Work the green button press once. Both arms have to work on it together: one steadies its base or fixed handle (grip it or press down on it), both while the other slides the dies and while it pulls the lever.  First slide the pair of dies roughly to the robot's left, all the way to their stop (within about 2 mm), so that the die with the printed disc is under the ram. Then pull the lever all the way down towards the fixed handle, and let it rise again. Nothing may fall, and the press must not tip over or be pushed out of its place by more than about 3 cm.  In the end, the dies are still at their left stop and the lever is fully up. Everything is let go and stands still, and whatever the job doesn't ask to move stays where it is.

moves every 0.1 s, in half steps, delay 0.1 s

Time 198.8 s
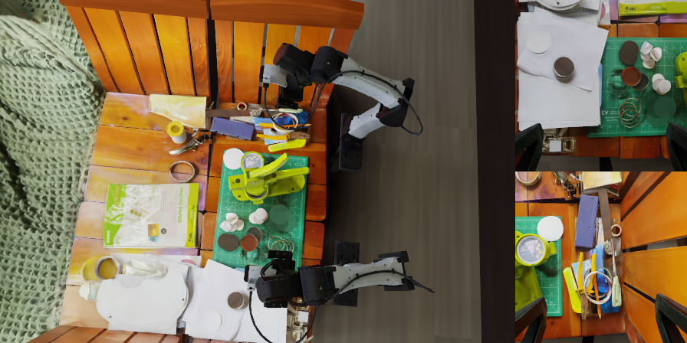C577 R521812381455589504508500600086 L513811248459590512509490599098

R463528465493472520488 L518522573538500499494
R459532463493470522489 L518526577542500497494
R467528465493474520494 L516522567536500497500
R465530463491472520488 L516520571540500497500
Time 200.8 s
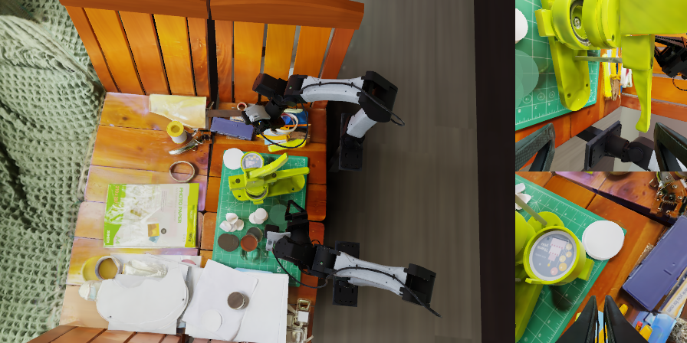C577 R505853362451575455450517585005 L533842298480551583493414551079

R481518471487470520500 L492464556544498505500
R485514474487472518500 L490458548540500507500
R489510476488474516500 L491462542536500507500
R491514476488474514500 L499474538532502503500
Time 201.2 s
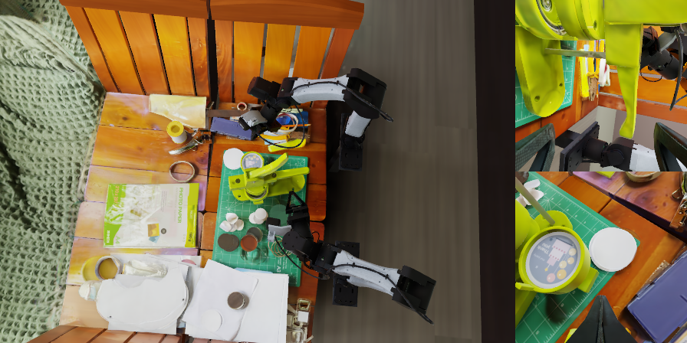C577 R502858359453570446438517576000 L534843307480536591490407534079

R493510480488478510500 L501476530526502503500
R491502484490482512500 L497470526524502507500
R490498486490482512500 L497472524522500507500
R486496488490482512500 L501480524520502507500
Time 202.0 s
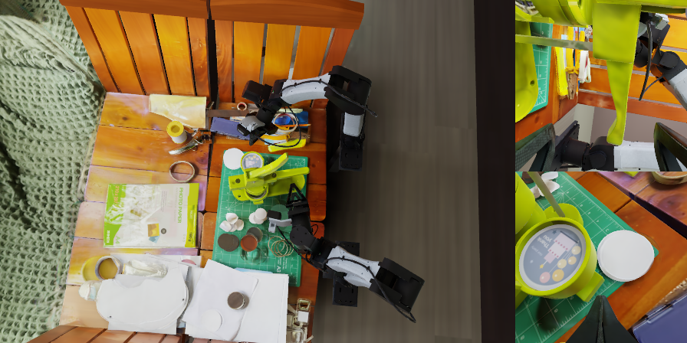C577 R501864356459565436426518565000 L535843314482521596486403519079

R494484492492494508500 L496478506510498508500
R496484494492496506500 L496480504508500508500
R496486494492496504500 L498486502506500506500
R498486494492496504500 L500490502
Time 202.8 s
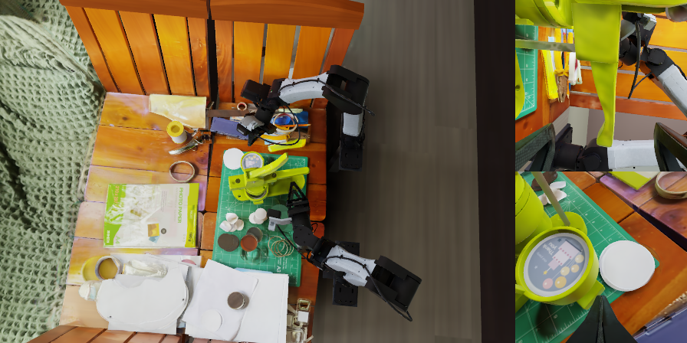C577 R500863355459560432423517561000 L535841315481515597489402514079

hold
hold
hold
hold
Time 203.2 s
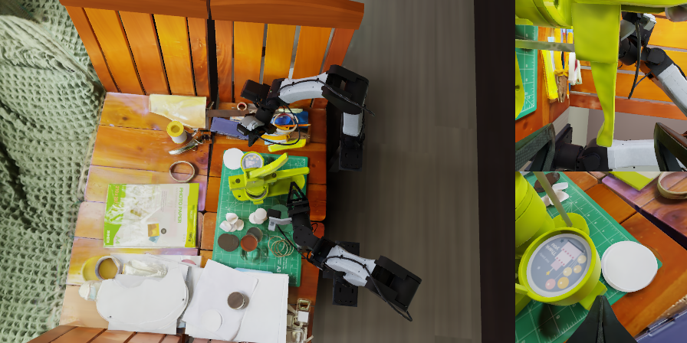C577 R500863355459560431423518561000 L535841315481515597489401514079

R500512498500500496505 L501502522
R500524496500498494500 L503500542
R500530490500496492500 L500502560
R501526484500494492500 L488492564502494504500
R501514482500494496500 L478480559504492508500
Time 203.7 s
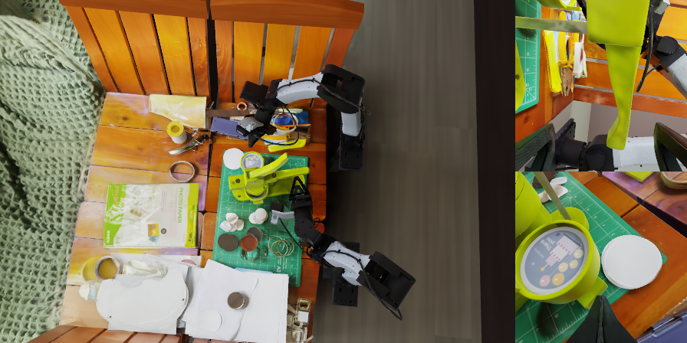C577 R500866355462561430423522561000 L538844321485519597487402517079

R501508480500494496500 L474474553506490510500
R503504482502494498500 L475478533508492510495
R502504488 L477484519506492508495
R502502492 L482488509506494506490
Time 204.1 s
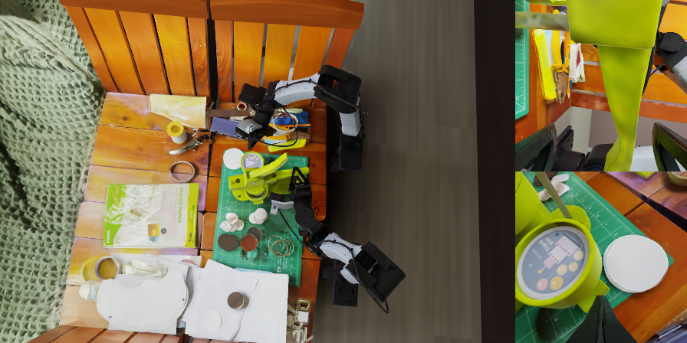C577 R500867353464561429423523559000 L537845327483519597488402517076

R502502492 L486488508506496506490
R502502492 L490496508504498504490
R502504492 L492502508504498502490
R502504494 L494506506504498502490
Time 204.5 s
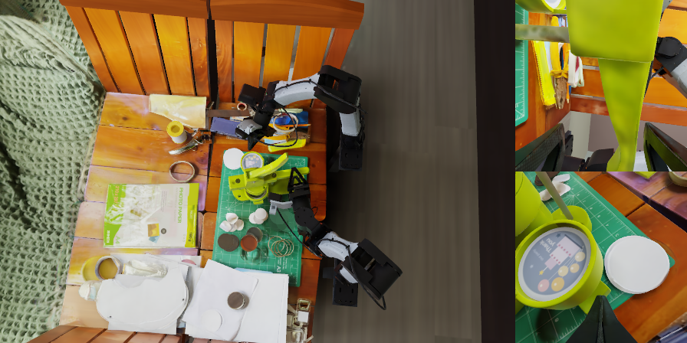C577 R500867353464561429422523559000 L536845328482517597489402516061

R502504498 L496508504504498502490
R502504496 L498504502502500502490
R502504494 L498506502500500500490
R502504490502498498500 L500510500498500498490
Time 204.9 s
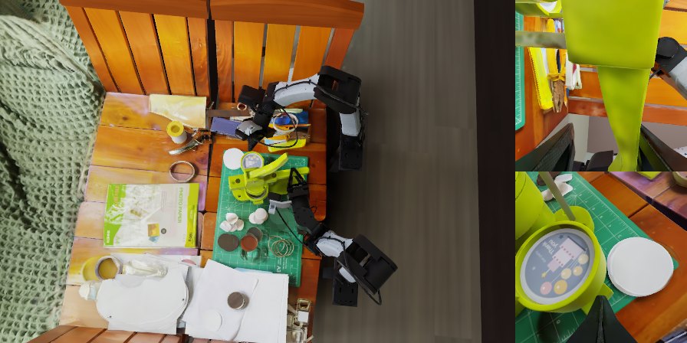C577 R500867352465561429422522558000 L535845329481514597491401513046

R504504490500498498500 L500514500496500498490
R506504486500496498500 L500516500494498496490
R507502480500494498500 L500520500494498494490
R507502470500492498500 L502524498492500494490
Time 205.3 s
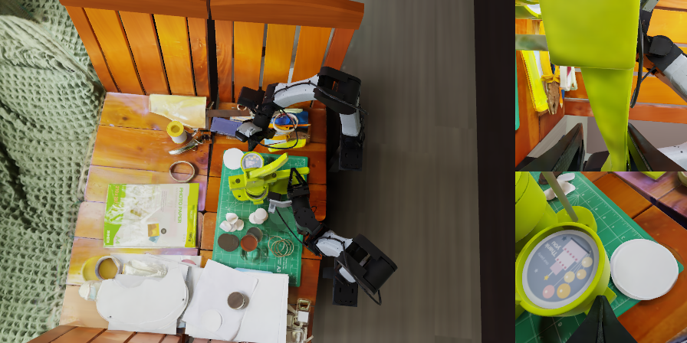C577 R500867351466561429421522557000 L535843329481512597494401511032

R509502464500490498500 L502526498492500492490
R509500456500486498500 L502530498490500490490
R511500454498486498500 L502530498490500490490
R512500450498484498500 L502528498490500492495
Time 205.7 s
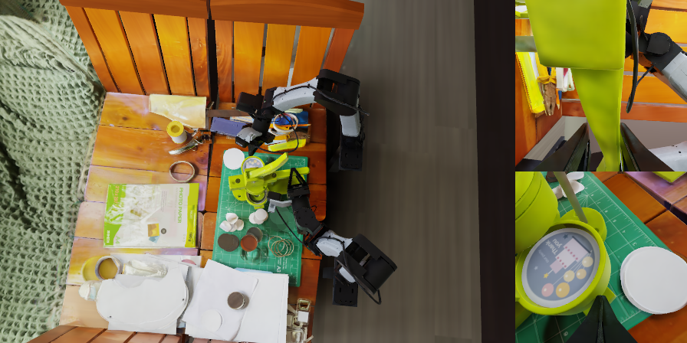C577 R500867346470562428418521553000 L535842329480510598495401509024

R514500450498484498500 L502528498490500492495
R514500450498486498500 L502528498490500492495
R513500456496486498500 L502528498490500492505
R511500462496488498500 L502528498490500492500
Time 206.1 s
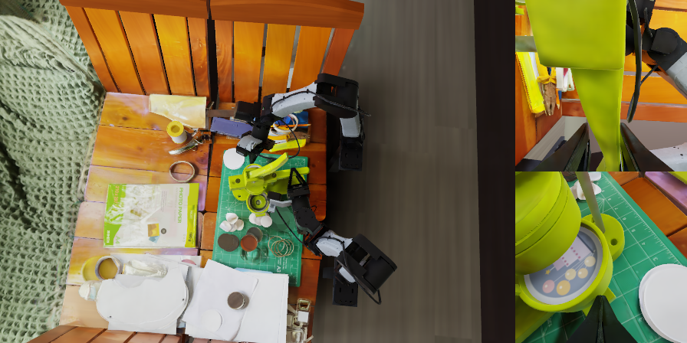C577 R502867339475562426414520546000 L535842329480510598495401509024

R509500474496492498500 L502528498490500492500
R509500476496494498500 L502528498490500492500
R511500476496494498500 L502528498490500492500
R511500472496492498500 L502528498490500492500
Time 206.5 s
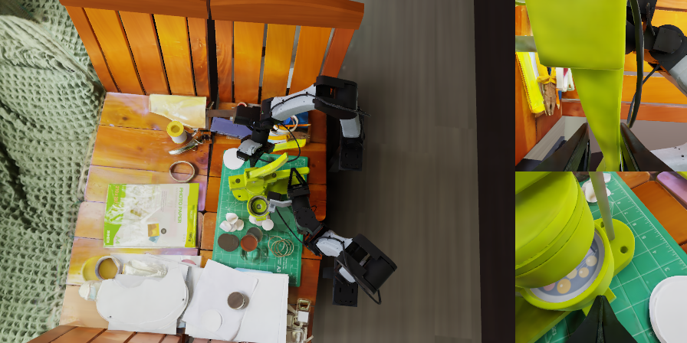C577 R502867336477562425412520543000 L535842329480510598495401509024

R511500470496492496500 L502528498490500492500
R511500472496492496500 L502528498490500492500
R509500478496494496500 L502528498490500492500
R508500486496496496500 L502528498490500492500
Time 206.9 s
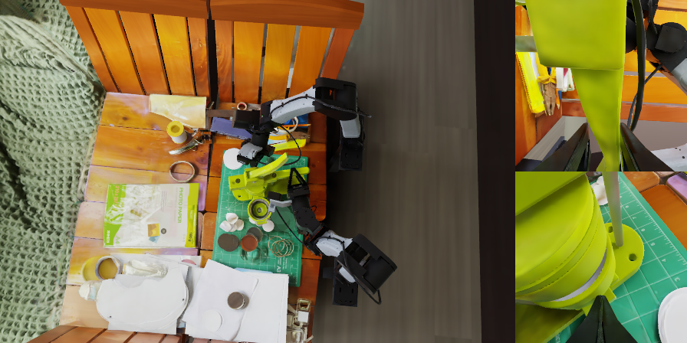C577 R503867333480562425411520540000 L535842329480510598495401509024

R508500490496498496500 L502528498490500492500
R508500490 L502528498490500492500
R508500490 L502528498490500492500
R506500490 L502528498490500492500
R506500490 L502528498490500492500
R506500492 L502528498490500492500
R506500492 L502528498490500492500
R506500494 L502528498490500492500
R506500494 L502528498490500492500
R506500494 L502528498490500492500
R506500494 L502528498490500492500
R506500494 L502526498490500492500
R506500494 L502528498490500492500
R506498494 L502528498490500492500
R506498494 L502528498490500492500
R506498494 L502528498490500492500
R506498494 L502528498490500492500
R502476514494498500500 L502528498490500492500
R497454536492498502500 L502528498490500492500
R497406540482494511500 L502528498490500492500
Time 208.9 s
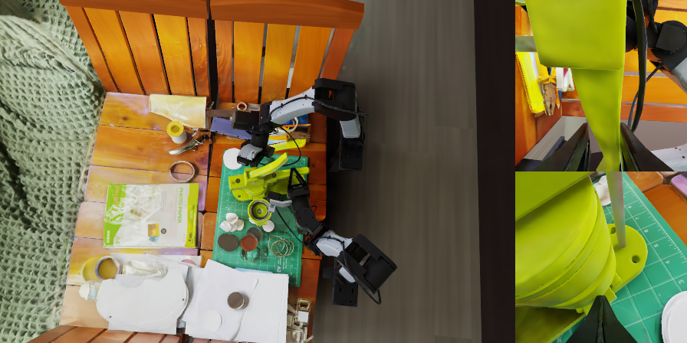C577 R503867333482562424411522539000 L535842329480510598494401509024

R491368542473494523500 L502528498490500492500
R487344534475496533500 L502528498490500492500
R487330530479498537500 L502528498490500492500
R493324516481498539500 L502528498490500492500
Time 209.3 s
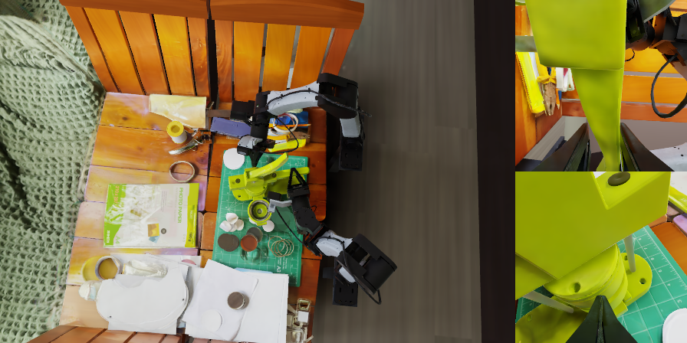C577 R504850333485547413408526530000 L535842329480510598494401509024

R498328510483500537500 L502528498490500492500
R504336502483502535500 L502528498490500492500
R508340496483502533500 L502528498490500492500
R512342488483502535500 L502528498490500492500
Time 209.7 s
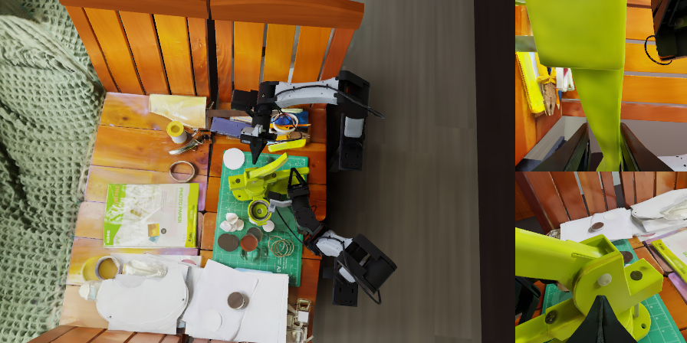C577 R504825330482530406404518524000 L535842329480510598494401509024

R517344481481502535500 L502528498490500492500
R523364479485504534500 L502528498490500492500
R521382481487508534500 L502528498490500492500
R528416485495512526500 L502528498490500492500
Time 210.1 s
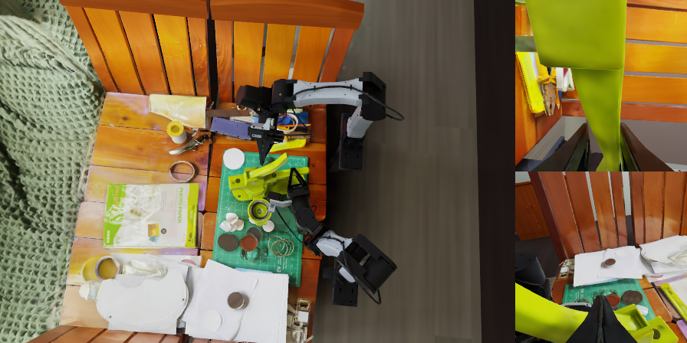C577 R511803324485514402402512517000 L535842329480510598494401509024

R530436487501514522500 L502528498490500492500
R530464503507518520500 L502528498490500492500
R540492509507518518500 L502528498490500492500
R545522517508516514500 L502526498490500492500
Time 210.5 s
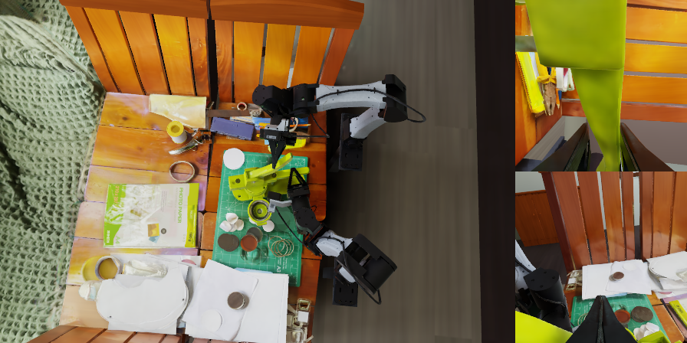C577 R519797320485509402402508516000 L535842329480510598494401509024

R547538520508516514500 L502526498490500492500
R541548523508514514500 L502526498490500492500
R539558523507514516500 L502526498490500492500
R523544521507512516500 L502526498490500492500
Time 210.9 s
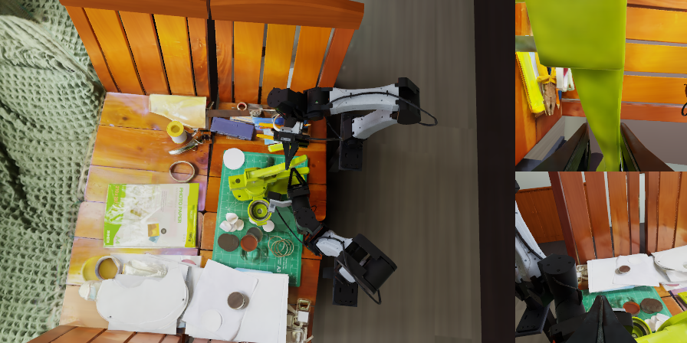C577 R528804321483510402402508517000 L535842329480510598494401509024

R519548519506512514500 L502526498490500492500
R513550518506512512500 L502526498490500492500
R513556518506512510500 L502526498490500492500
R503538516508512510500 L502526498490500492500
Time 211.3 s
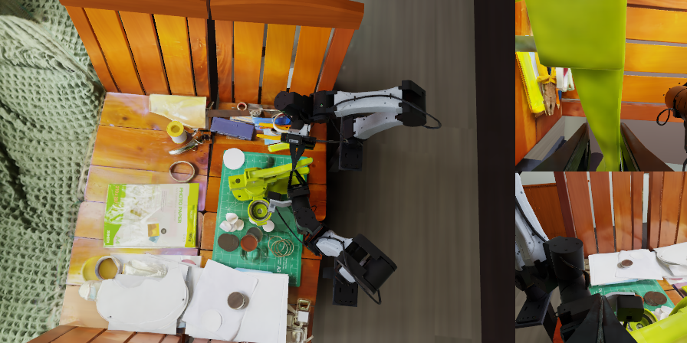C577 R533812321483509402402506518000 L535842329480510598494401509024

R498536514508512510500 L502526498490500492500
R494538514510512508500 L502526498490500492500
R493544516510514506500 L502526498490500492500
R492540516510514506500 L502526498490500492500
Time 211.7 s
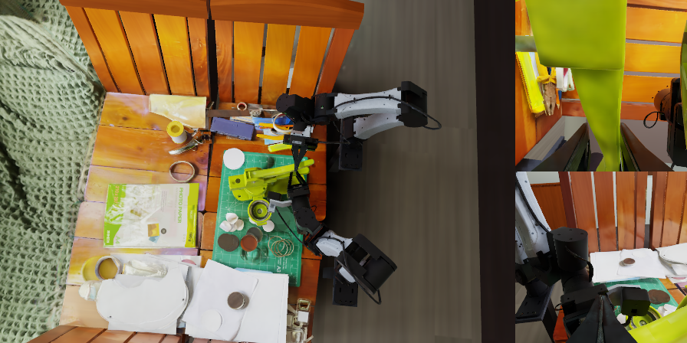C577 R535816322484507402401503517000 L535842329480510598494401509024

R492542516510514504500 L502526498490500492500
R490540516510516502500 L502526498490500492500
R488542516510516502500 L502526498490500492500
R486544516510516500500 L502528498490500492500
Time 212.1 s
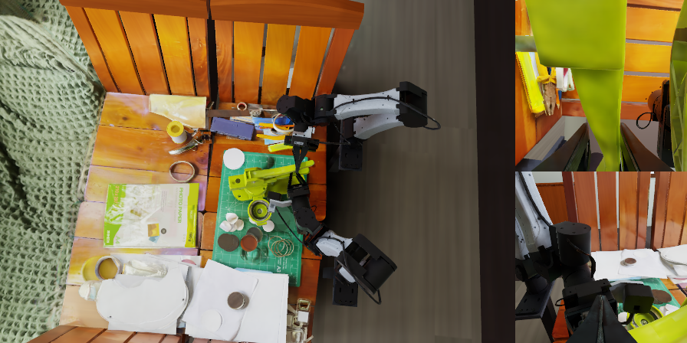C577 R536819322485506401401502516000 L535842329480510598494401509024

R484540515512516500500 L502526498490500492500
R484534515512518500500 L502526498490500492500
R482534515512518498500 L502526498490500492500
R482534515514520498500 L502526498490500492500
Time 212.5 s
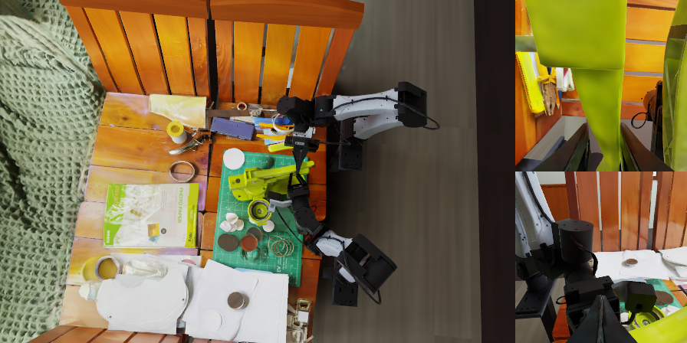C577 R537820322486505401401500514000 L535842329480510598494401509024

R482534515514520496500 L502526498490500492500
R482534515514520496500 L502526498490500492500
R482536515514520496500 L502526498490500492500
R480534515514520496500 L502526498490500492500
R482534515514520496500 L502526498490500492500
R482534515514520496500 L502526498490500492500
R480534515514520496500 L502526498490500492500
R482536515514520496500 L502526498490500492500
R482534515514520496500 L502526498490500492500
R482534515514520496500 L502528498490500492500
R500500500500500500500 L502526498490500492500
L502526498490500492500
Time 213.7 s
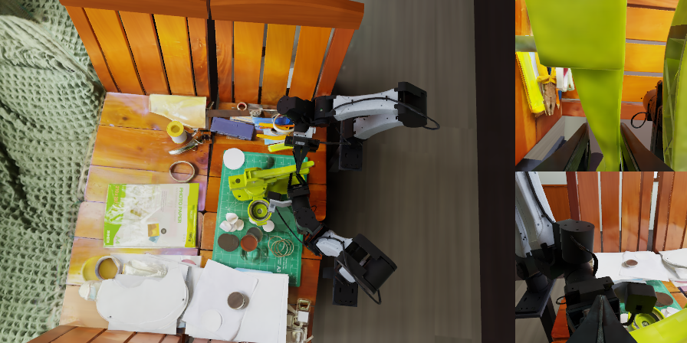C577 R537819322486504401401500514000 L535842329480510598494401509024

L502526498490500492500
R494508504504506500500 L502526498490500492500
R492510506506508500500 L502526498490500492500
R492510506506508500500 L502526498490500492500
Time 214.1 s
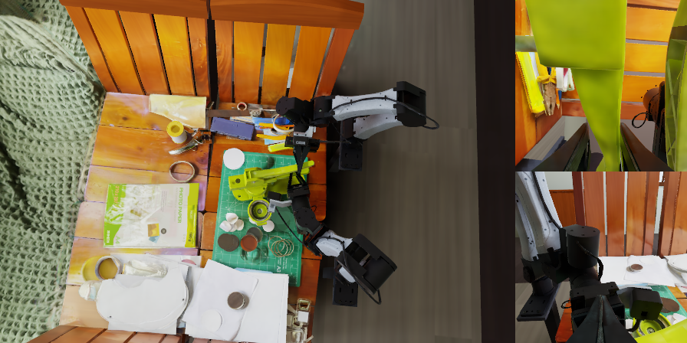C577 R538818321490501401401501510000 L535842329480510598494401509024

R492510506506510500500 L502526498490500492500
R492512506508510502500 L502526498490500492500
R492512506508510502500 L502526498490500492500
R492512506508510502500 L502526498490500492500
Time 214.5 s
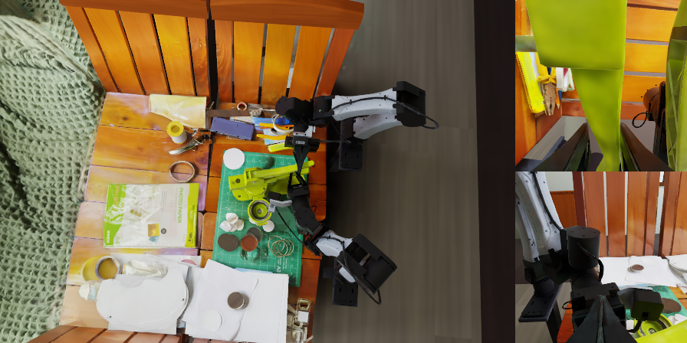C577 R538818321490501400400501510000 L535842329480510598494401509024

R492512506508510502500 L502526498490500492500
R482504509514518502500 L502526498490500492500
R472496513518524501500 L502526498490500492500
R463490519524532501500 L502528498490500492500
R453492523528538499500 L502526498490500492500
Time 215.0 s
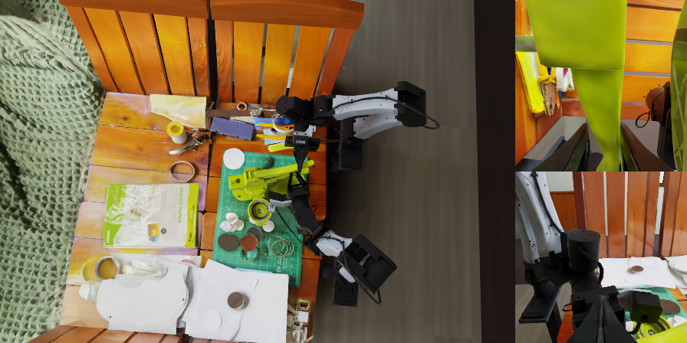C577 R538816321490501401401501510000 L535842329480510598494401509024

R445478520528536497500 L502526498490500492500
R437464518524532497500 L502526498490500492500
R441472516522530499500 L502528498490500492500
R436474514520528499500 L502526498490500492500
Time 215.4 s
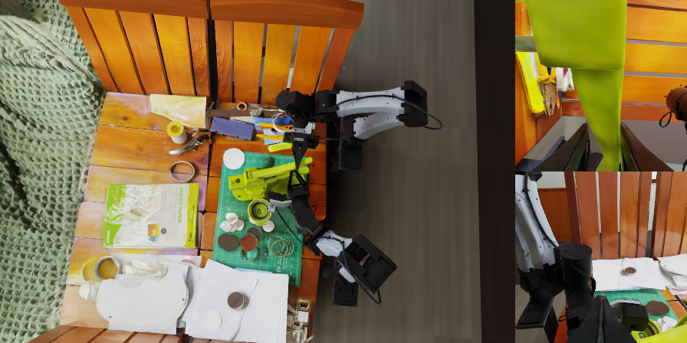C577 R535807321486505401401501514000 L535842329480510598494401509024

R426472514520528499500 L502526498490500492500
R430476514518528501500 L502526498490500492500
R422474514518528505500 L502526498490500492500
R422472512516528505500 L502528498490500492500
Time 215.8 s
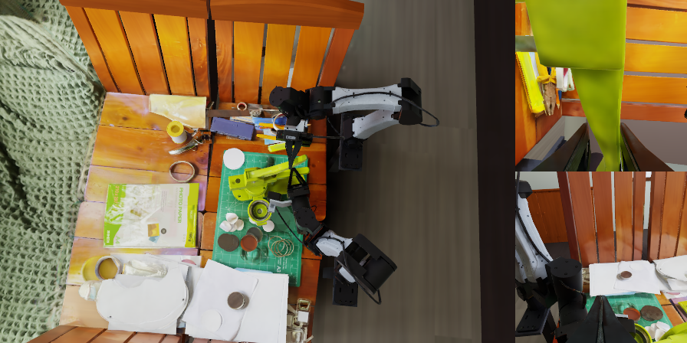C577 R529800320486507401401504515000 L535842329480510598494401509024

R412462513516526507500 L502526498490500492540
R409462517516526508500 L502526498490500492540
R417470535516530510500 L502516498494500496532
R424478552514534510500 L500492500502500504509
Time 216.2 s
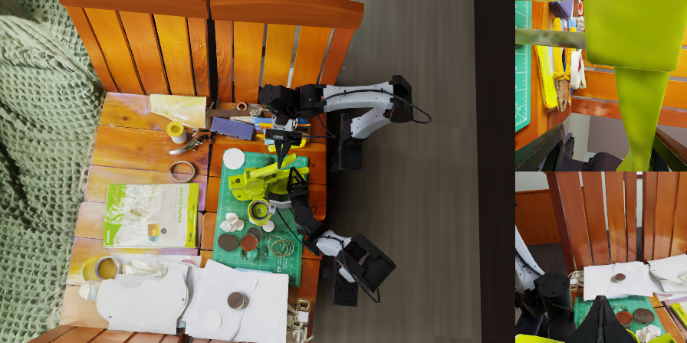C577 R521795319485509402401506516000 L535847329481517597489402515066

R436486572514538510516 L498486502504500506500
R441486584514540512516 L498484502506500506500
R449488590514538514539 L498484502506500506500
R455486591515536518529 L498484502506500506500
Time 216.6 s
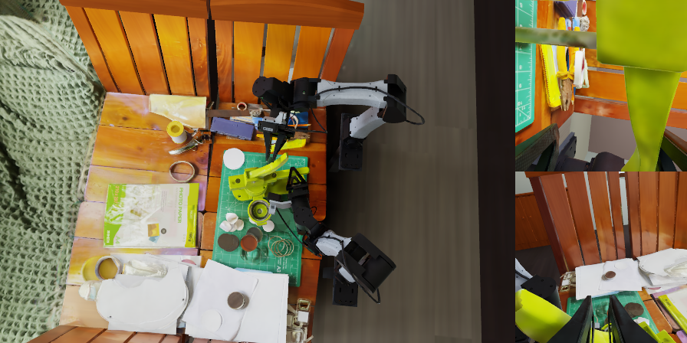C577 R515794325477510403403510524022 L536848328481518597488402516073

R464488571515528518515 L498470486506500506500
R472490551515522518500 L499458474506500506500
R477490535515518518500 L499454472506500506500
R477490531515518520500 L499456468508500508500
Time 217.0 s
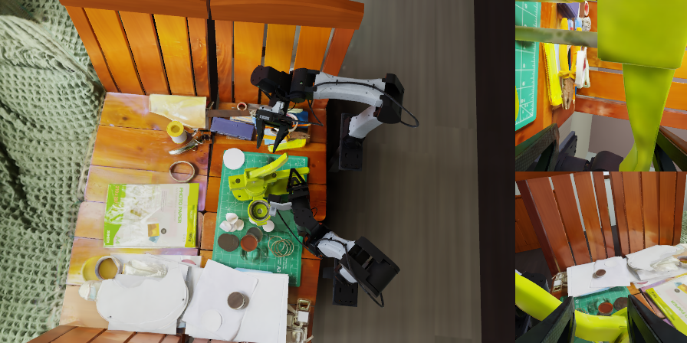C577 R512794332472510405405511529043 L536847326481520596487402518073

R475488531517518521500 L501464472508504508500
R475488531517520521500 L501470472508504508500
R477490527515518518500 L503466476510506510500
R481498519514516512500 L505462482512506512500
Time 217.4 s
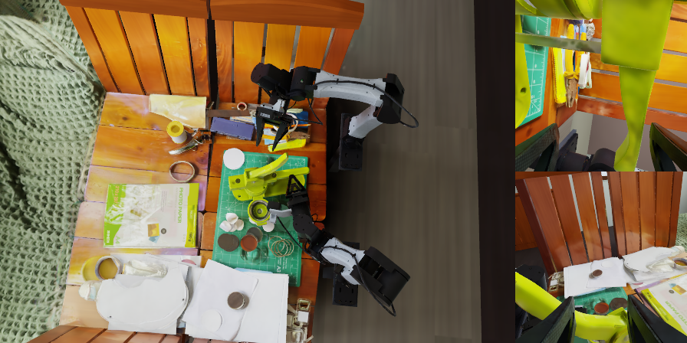C577 R511792334469510405405507532043 L535847321479522595484403519073

R488500512512510508500 L505460484514506514500
R494500506508508506500 L503458484514506514500
R498500504 L501456484513506516500
L500454488513506516500
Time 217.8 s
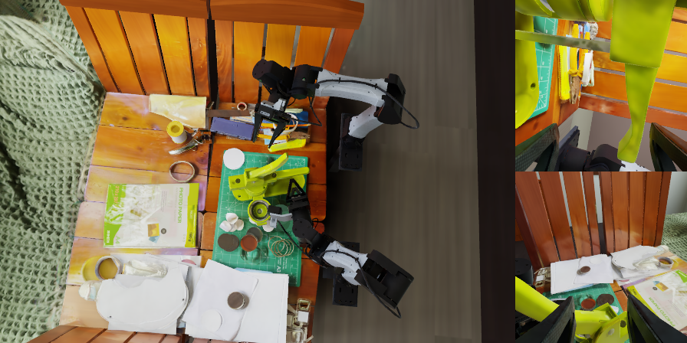C577 R509792336464514408407500537043 L535847318480522595483403519073

R502504500 L502456494511506516500
R500508500498498494500 L502460500511506516500
R500510500496498494500 L502460502511504516500
R500508500498498494500 L500460502511504516500
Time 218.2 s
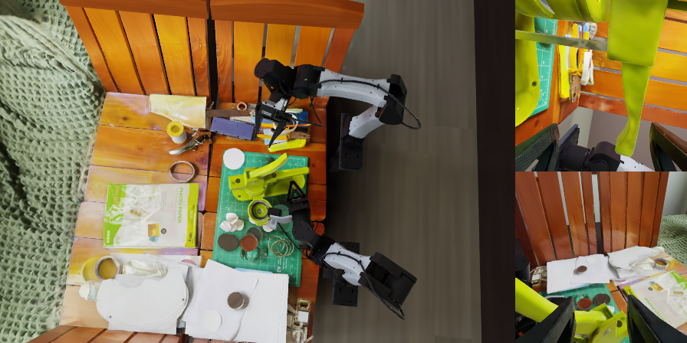C577 R509791336462514408407498538043 L536847317480522596483403519073

R500506500 L498460502511504516500
R500506500 L498462502512504514500
L496468502510502512500
L496474502508502510500
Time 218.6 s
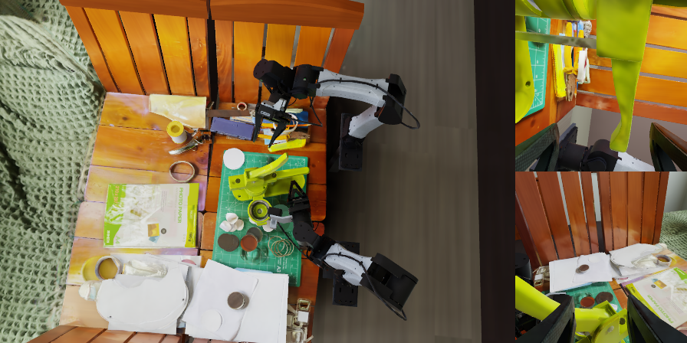C577 R509793336463515408407501538043 L536844317481519596486402517073

R500494498 L498482502506500508500
R500492498 L498490502
R500492498 L498496502
R500494498
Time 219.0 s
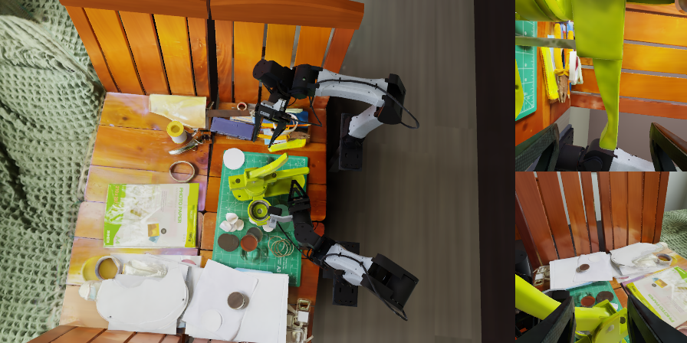C577 R509793336463515408407501537043 L536841317481515597491401514073

R500496498
L498504500
L498504500
L498504500
L498504500
L498504500
L498504500
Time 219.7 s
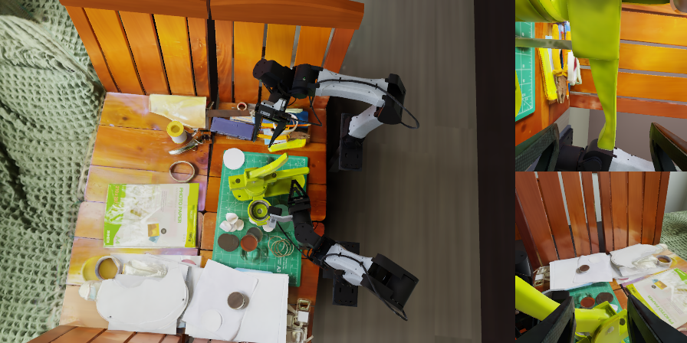C577 R509792336463514408407501537043 L535841317481515597491401513073

hold
L499508480494496498495
L499510460488494496495
L500518434480490497490
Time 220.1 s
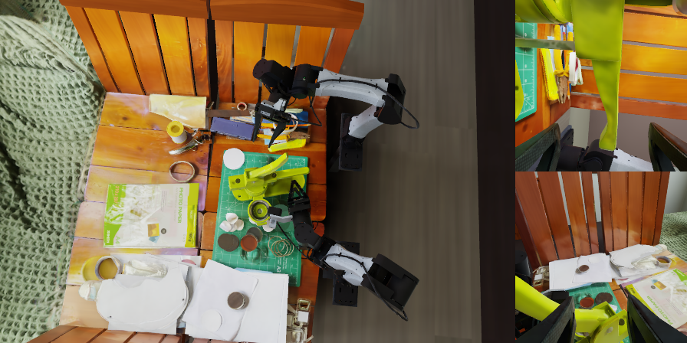C577 R509792336463514408407500537043 L535841316479516597491401514069

L505532420474490495490
L512542438476496491490
L512560440472498485490
L510564438472498485490
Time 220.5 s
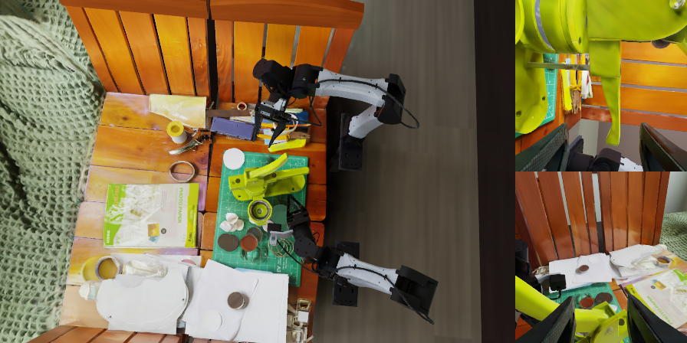C577 R509792336463514408407500537043 L532842304469523592491403522055

L506554434472496489490
L500548438474496495490
L500550442472498497490
L498552446474498497490
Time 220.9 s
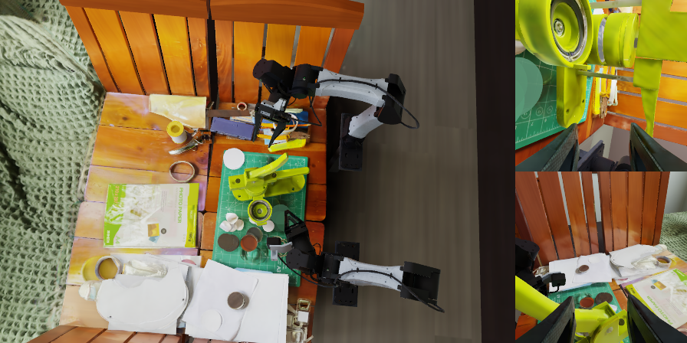C577 R509792336463514408407500537043 L530851293463538585484408534040

L492556452472496497490
L485560456470494497490
L481554461472494499490
L475548467472490501490
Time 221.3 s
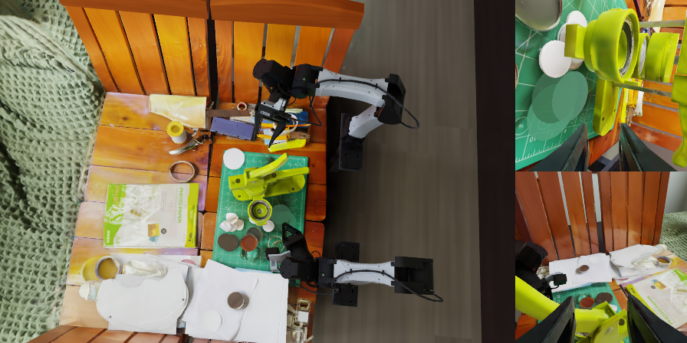C577 R509792336463514408407500537043 L529861285462551577478414546025

L473540475474490505490
L471534481478490507491
L475530483480492505493
L482520489486494504494
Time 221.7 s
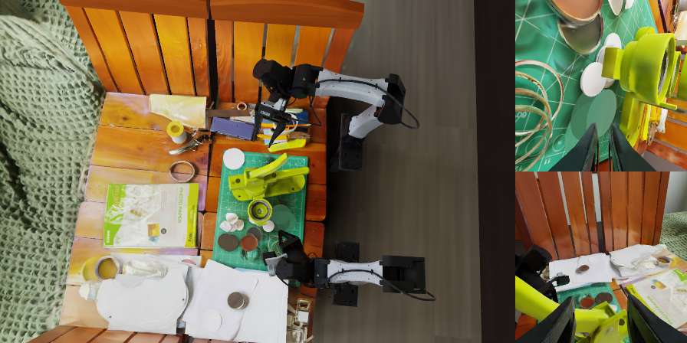C577 R509792336463514408407500537043 L525868281458560568474421555010

L488520494488496504495
L490518498490496504500
L490520500490496502500
L492522500490494500500
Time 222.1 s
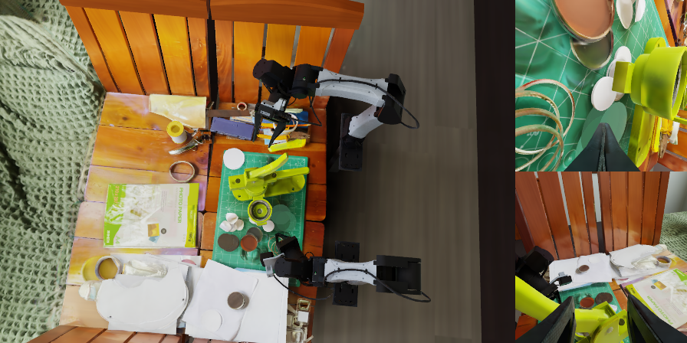C577 R509792336463514408407500537043 L523871280455564563475424560000

L492522498492492498500
L494522498492492498500
L496518498494494496500
L500514498498496496500
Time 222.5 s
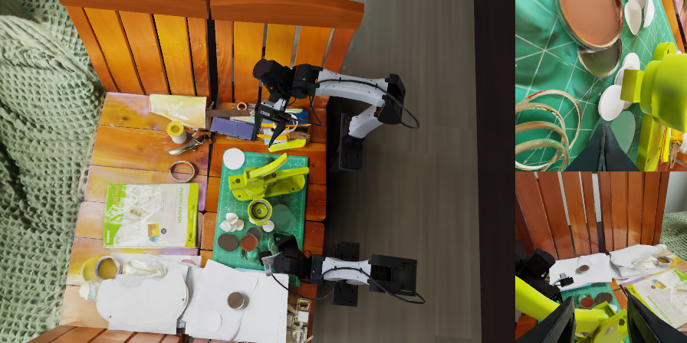C577 R509792336463514408407500537043 L521873280454567558474427563000

L502508498
L502504500
L504504500
L504504500
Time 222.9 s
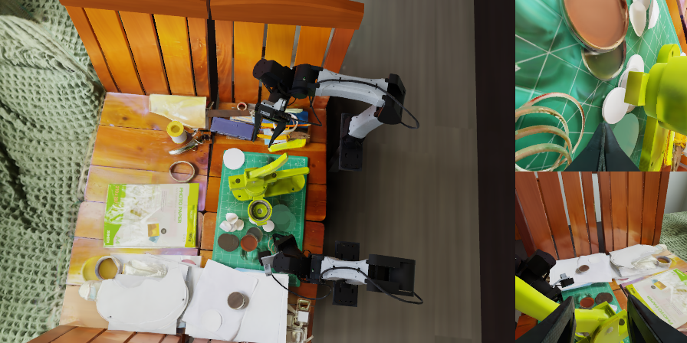C577 R509792336463514408407500537043 L521874280454567557473427563000

L504504500
L504504500
L504504500
L504504500
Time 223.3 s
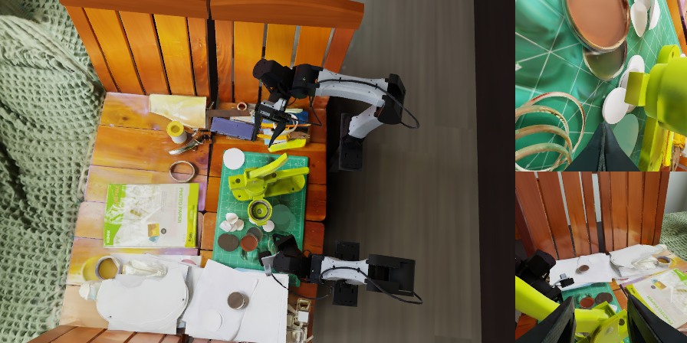C577 R509792336463514408407500537043 L521874280454567557472427563000

hold
hold
hold
hold
